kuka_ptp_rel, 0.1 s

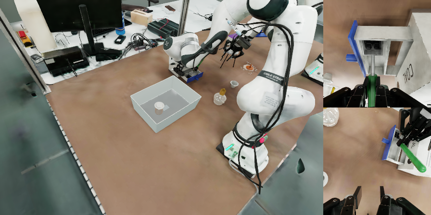R joints 63 39 -5 -87 -4 147 -42, 420 155 175, 26 29 -92, 91 23 33, 37. L joints -43 33 38 -121 -77 112 -40, 523 315 86, -7 -70 -71, 100 -6 -4, 16. Camera -57 1133 788, 48 -45 -76, -62 -78 7

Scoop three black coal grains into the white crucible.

R: GRIP(37.5)
L: PTP_REL {A1 -1.49, A2 -0.33, A3 0.42, A4 -0.29, A5 0.79, A6 1.78, A7 -1.39}
L: GRIP(0.0)
